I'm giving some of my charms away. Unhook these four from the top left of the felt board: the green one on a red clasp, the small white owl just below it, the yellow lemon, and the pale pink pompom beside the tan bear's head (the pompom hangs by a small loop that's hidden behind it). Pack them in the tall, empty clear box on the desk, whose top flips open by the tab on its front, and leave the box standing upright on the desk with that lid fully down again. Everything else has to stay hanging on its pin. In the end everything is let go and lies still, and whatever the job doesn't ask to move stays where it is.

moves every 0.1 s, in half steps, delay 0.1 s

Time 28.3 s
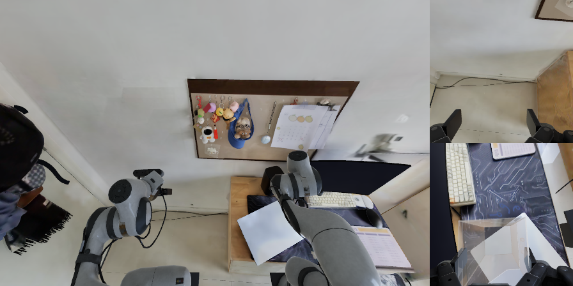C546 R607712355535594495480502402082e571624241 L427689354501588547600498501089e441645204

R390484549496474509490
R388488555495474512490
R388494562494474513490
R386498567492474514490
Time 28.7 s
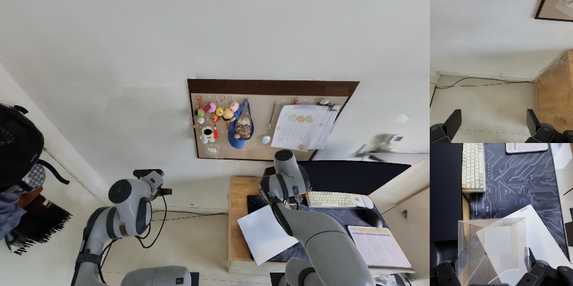C546 R594709360537593501492504400082e571624241 L427689354501588547600498501089e441645204

R387502576492474514490
R387504581492476514490
R389504584492476514490
R392506589494476513490
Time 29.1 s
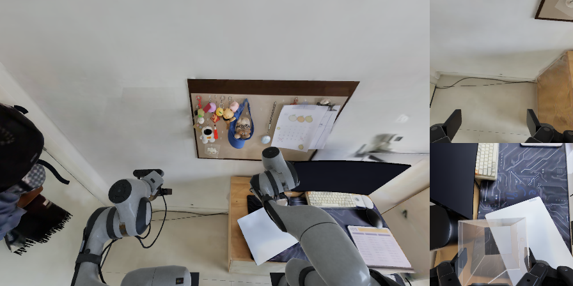C546 R581710367535593503503502400082e572622247 L427689354501588547600498501089e441645204

R397506593493478511490
R402508593494478510490
R404512596494480510490
R405514598494480510490
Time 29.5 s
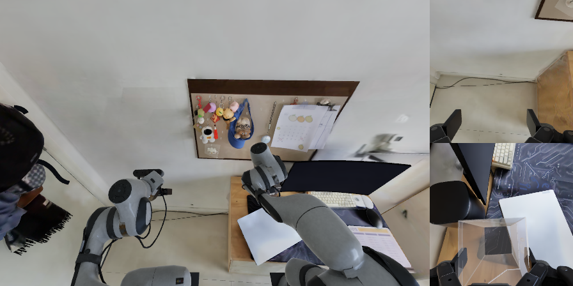C546 R570710376535594506514501401082e575620258 L427689354501588547600498501089e441645204

R405516598494480510490
R407522599494482510490
R408530601494482510490
R410534600495484512490
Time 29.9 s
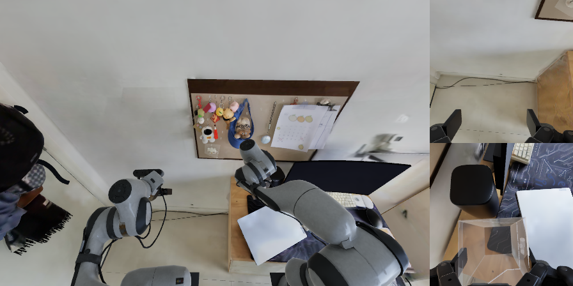C546 R560713386535593510524501403082e580619272 L427689354501588547600498501089e441645204

R414548595494486513490
R417558591494488513490
R418566586494490513490
R429574572494494513490
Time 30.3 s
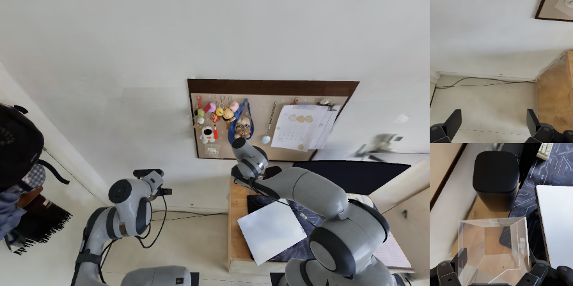C546 R552719397534593512532501405082e585622287 L427689354501588547600498501089e441645204

R440576559494498513490
R452570549494500510490
R464550538496500509490
R468540533495502508490
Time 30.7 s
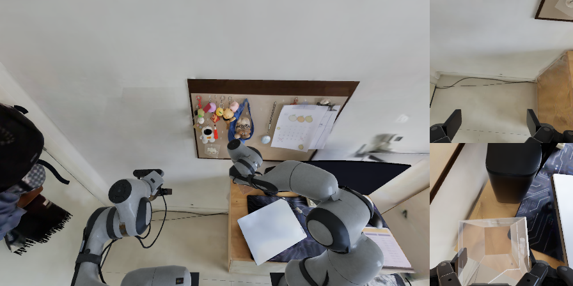C546 R547729402532594511533500406082e588625299 L427689354501588547600498501089e441645204

R472534528497502506490
R474532527497502506490
R475532524497502506490
R475532524498502508490
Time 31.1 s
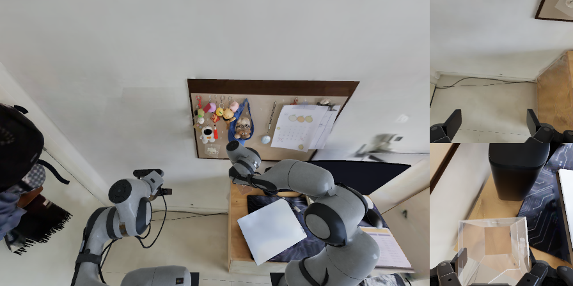C546 R546733403532594511533500406082e589627302 L427689354501588547600498501089e441645204

R475532524498502508490
R475532524497502506490
R477532523497502506490
R476526521497502506490
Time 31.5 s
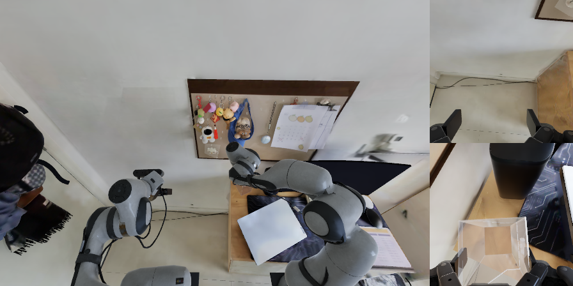C546 R546736404532594511533500406082e589628304 L427689354501588547600498501089e441645204

R477520520497502506490
R479516519499502505490
R479512519499502505490
R479512519499502505490
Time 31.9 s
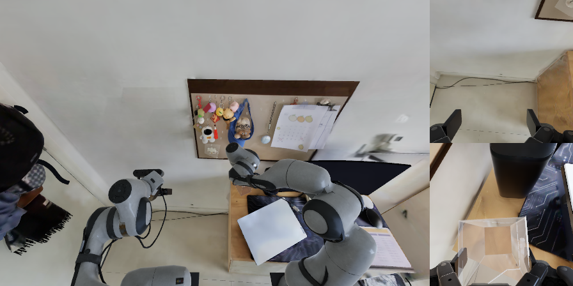C546 R545737404532594511533500406082e589629305 L427689354501588547600498501089e441645204

R479512519497502506490
R479512519497502506490
R481512518497502506490
R481512518497502506490
R481512518497502506490
R480512517497502506490
R478512518497500506490
R481512516497500506490
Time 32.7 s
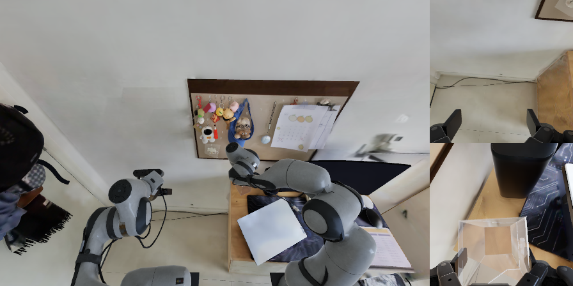C546 R545737405531594511533500406082e589629305 L427689354501588547600498501089e441645204

R482512513
R486510511
R486508511
R486508511
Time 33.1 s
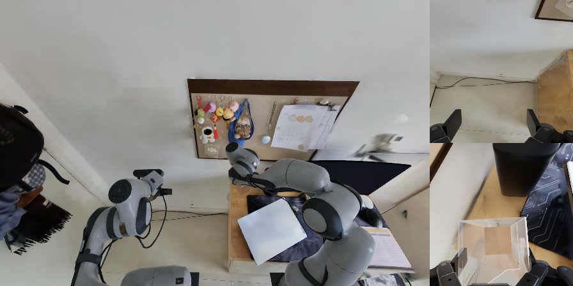C546 R544737405530595511533500406082e589630306 L427689354501588547600498501089e441645204

R486508511
R487514510
R487520510
R487522510
R489524509
R492524510
R492518510
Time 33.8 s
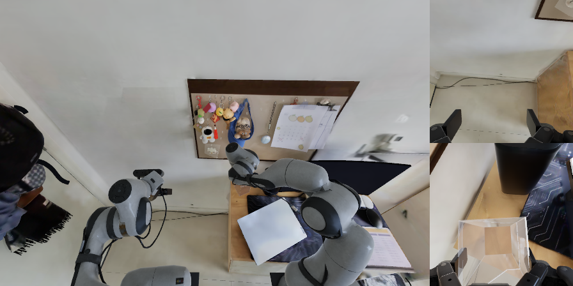C546 R544740405530595510534500406082e589630308 L427689354501588547600498501089e441645204

R492520507
R492520507
R492518507
R491520505
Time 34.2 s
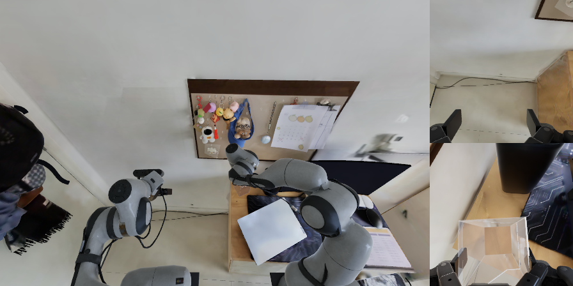C546 R544742406529595510534500406082e589631309 L427689354501588547600498501089e441645204

R493524504
R493524504
R500500500500500500490
hold
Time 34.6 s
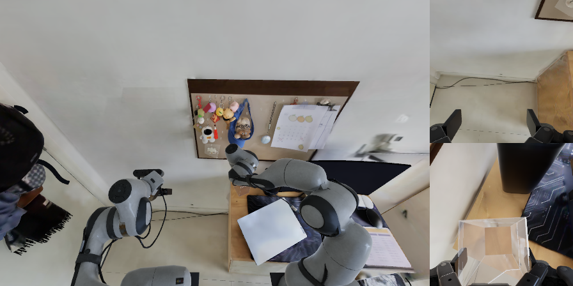C546 R544742406530595510534500406082e589631309 L427689354501588547600498501089e441645204

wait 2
R500500500500500500514
R500500500500500500508
R500500500500500500508
R500500500500500500507
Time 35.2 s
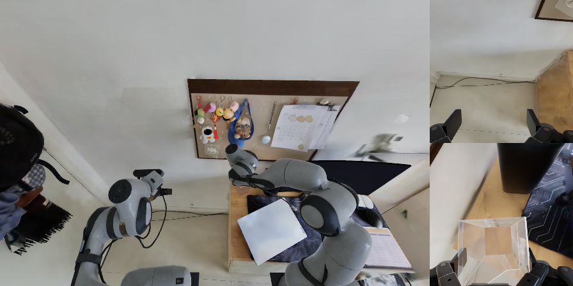C546 R544742406530595511534500406089e589631309 L427689354501588547600498501089e441645204

hold
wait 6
R492478495
R486456492
R479434489
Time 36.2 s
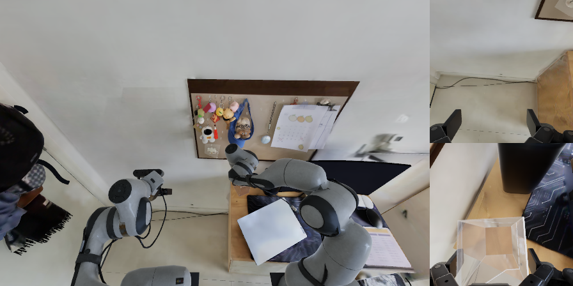C546 R543741406530595511534501406089e589631308 L427689354501588547600498501089e441645204

R477418481
R476412463
R478412450
R485436455
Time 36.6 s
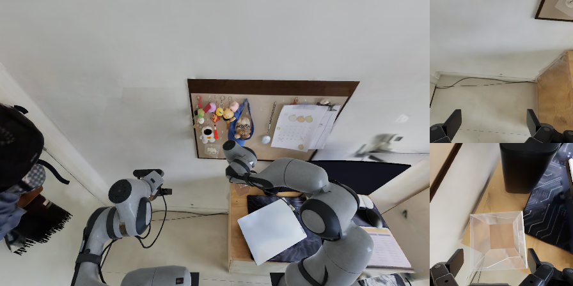C546 R539730405530595512533502406089e587629305 L427689354501588547600498501089e441645204

R496460465
R502482476493498500500
R505496481493498500500
R506502483492498502500
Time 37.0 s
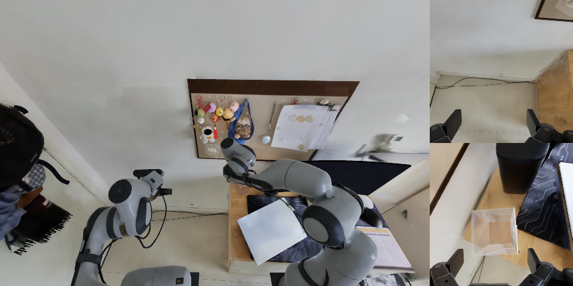C546 R538725403531594513533502406089e586627301 L427689354501588547600498501089e441645204

R504502484494498501500
R504502484494498501500
R504502484494498501500
R504500484494498501500
R504500484494498501500
R505500485494498501500
R506498487
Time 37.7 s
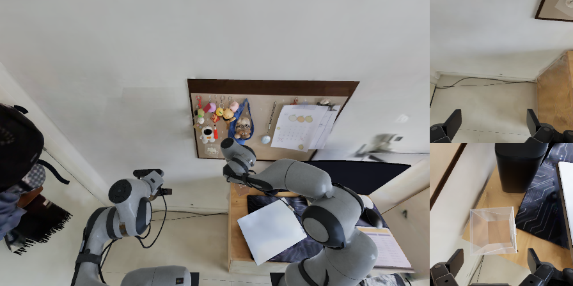C546 R537726402530595512533502406089e586627301 L427689354501588547600498501089e441645204

R506498487
R507498489
R507498489
R507498489
R507498489
R507498489
R508498490
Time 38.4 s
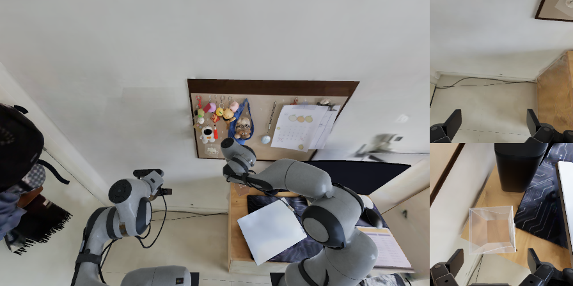C546 R537726401530595511534500406089e586627301 L427689354501588547600498501089e441645204

R508496493
R504496495
R501496495
R501496495
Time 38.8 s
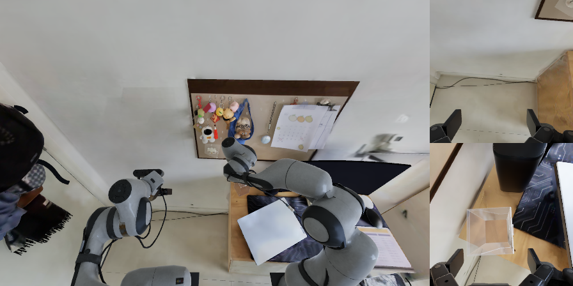C546 R538726401529595510534500406089e586626298 L427689354501588547600498501089e442645204

R501496495
R501496495
R538476478505498501500 L544508507501490497494
R574456461510496506500 L589516513502480496494
R609436449516494507500 L631526520501472495489
R633422442522494506500 L650534523502470492495
R642420434524496502500 L653538523502468492489
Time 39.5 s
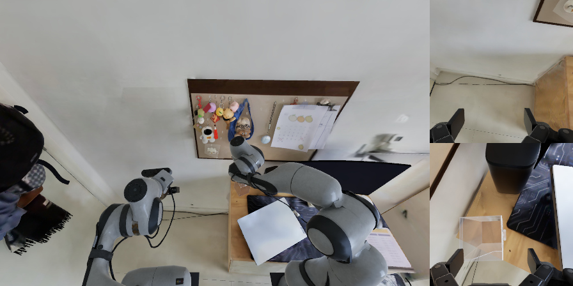C546 R548720396522597512536503407089e584622285 L442690356496588547599497512078e444645205

R641420433526496501500 L650540525503468489494
R634422432525496504500 L647540529500468488489
R627426436525494506500 L648540531500468488495
R621428438523492507500 L651536531499468487489
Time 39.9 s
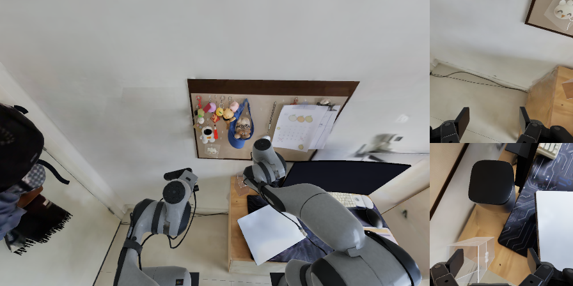C546 R570708387520596521537513408089e579620258 L463696358491587549596494528067e449642208

R615430439521492508500 L655532534499468487494
R610432439521492508500 L654530537499468487489
R607434441521492511500 L651528539497466488495
R606434444521492511500 L652530540496466486489
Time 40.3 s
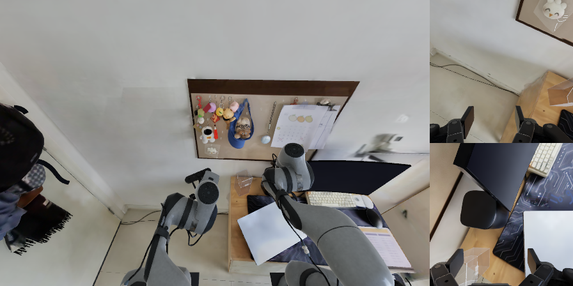C546 R589697378515594530538522410089e578623239 L486700361486586549590490543055e456637215

R605434445521490511500 L652530540496466486494
R605434445519490509500 L653530539496466486489
R602434444518490510500 L654530537496466486495
R601434443516492511500 L653530535496466486489
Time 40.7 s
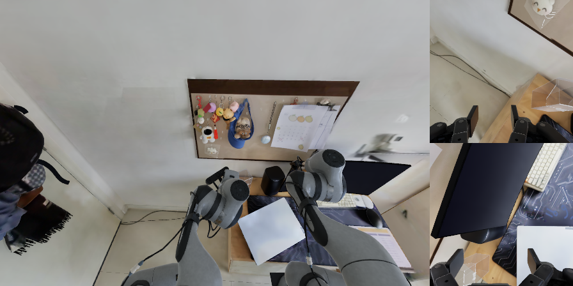C546 R608687370509591540540533415089e579629226 L508704365482586548581485557044e467633226

R603434442516492511500 L651528531495464487494
R606436444513492511500 L645530533495464487488
R609438445513492511500 L641530535496464489494
R618452444509494507500 L626544540502466492490
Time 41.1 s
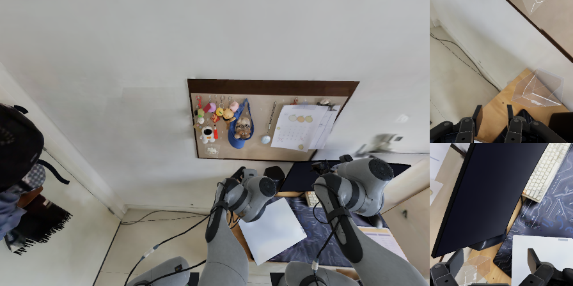C546 R625678361501588548541543419089e581633218 L531711368479587545569480569032e479633239

R628464445 L610554540506470494500
R592478464 L579564539520482502500
R559488481 L553568538532494511500
R526494496494502494500 L526576545546502519500
